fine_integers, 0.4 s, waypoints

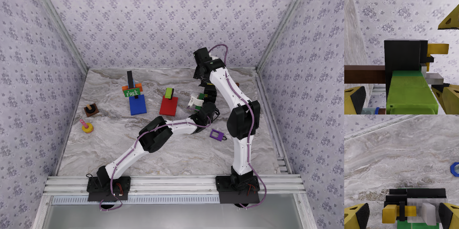R 499 -182 200, 56 -20 -80, -34 -94 -1, 70. L 456 -196 150, 99 -14 3, -3 2 100, 79. Camera -169 -1 957, 50 0 -86, 0 -100 -1
49931,-18186,19961,28475,-5099,9426,6998,45629,-19565,14978,12407,10902,11056,7854

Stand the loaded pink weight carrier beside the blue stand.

48518,-17588,22824,28523,-4900,9835,7102,45644,-19552,15291,12217,10912,10986,8966
